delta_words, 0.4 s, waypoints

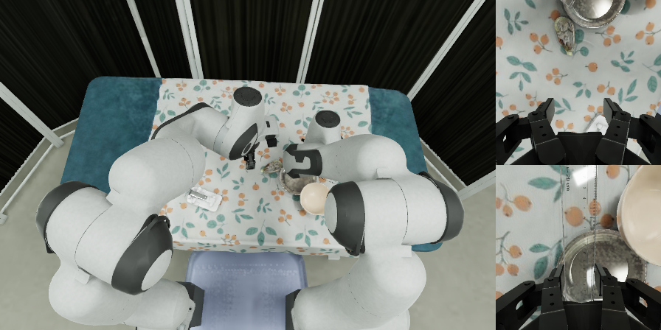R 229 1076 501, 1 100 1, -42 2 -91, 34. L 2 952 479, 0 100 0, 18 0 -98, 60. Camera 1144, 0 90 43, 100 0 0

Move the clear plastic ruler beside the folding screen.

R right 132 down 1 near 19 tipnear 1 cw 27 tipleft 1 close 14 L right 90 down 104 away 42 ccw 7 open 1
